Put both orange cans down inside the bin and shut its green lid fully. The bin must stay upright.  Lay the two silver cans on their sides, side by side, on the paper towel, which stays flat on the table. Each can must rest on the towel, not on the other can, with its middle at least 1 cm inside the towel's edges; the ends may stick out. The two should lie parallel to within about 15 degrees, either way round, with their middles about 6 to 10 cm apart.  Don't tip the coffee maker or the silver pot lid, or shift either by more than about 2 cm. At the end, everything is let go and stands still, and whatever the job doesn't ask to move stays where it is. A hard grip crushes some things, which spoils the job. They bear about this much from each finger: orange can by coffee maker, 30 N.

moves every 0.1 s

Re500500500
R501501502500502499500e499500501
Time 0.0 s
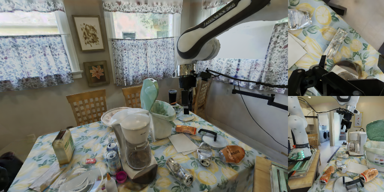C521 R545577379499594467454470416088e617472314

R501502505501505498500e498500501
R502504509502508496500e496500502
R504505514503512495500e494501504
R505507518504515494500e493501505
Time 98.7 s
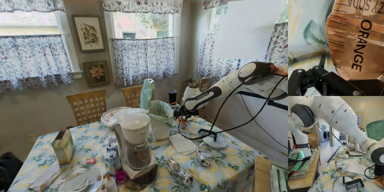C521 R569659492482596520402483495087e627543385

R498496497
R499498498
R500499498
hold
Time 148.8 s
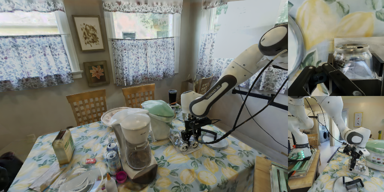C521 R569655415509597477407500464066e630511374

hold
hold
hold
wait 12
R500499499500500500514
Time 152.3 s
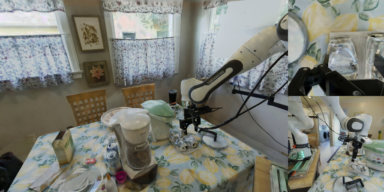C521 R564632416505598481406498465078e632498363

R483430497514499503500
R483445498514499503500
R484456500514500503500
R489468503511500503500
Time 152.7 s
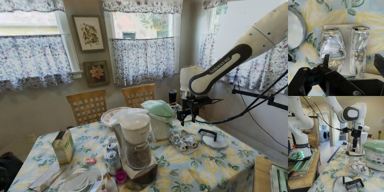C521 R558615415503600494407500464078e629486350

R491476505508501503500
R495484506506501503500
R496490507504501503500
R496493507502500503500
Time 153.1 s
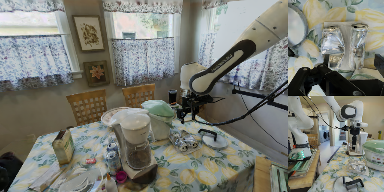C521 R558612414503600498407502464078e626482344

R494493507502500503500
R493493508501500504500
R493492508502500504500
R495493507e496498497
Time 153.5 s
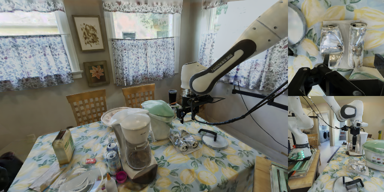C521 R557611415501600499407500464078e626482344

R496495506
R498497503
R499498502
hold
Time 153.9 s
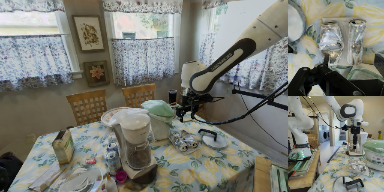C521 R557610416500600500407500464078e625481343

hold
hold
hold
hold
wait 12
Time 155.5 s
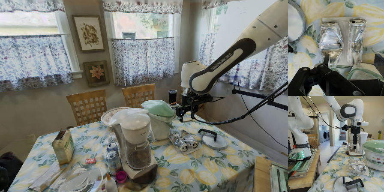C521 R557610417500600500407500464078e625481343

hold
hold
hold
hold
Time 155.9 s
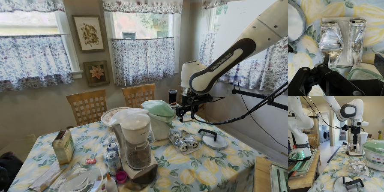C521 R557610417500600500407500464078e625481343

hold
hold
hold
hold
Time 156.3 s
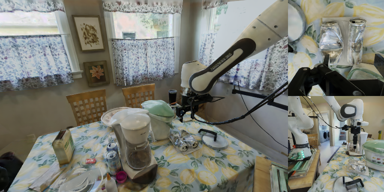C521 R557610417500600500407500464078e625481343

done
